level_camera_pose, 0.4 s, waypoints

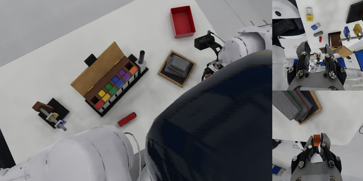R 280 928 250, -18 98 -6, 90 19 40, 22. L -229 823 -78, 31 93 20, -54 0 84, 46. Camera 1023, 0 98 19, 100 0 0
R570732313482598494590519540022 L443706231531593520446500584046

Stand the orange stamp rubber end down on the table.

R555727303455588515571525565000
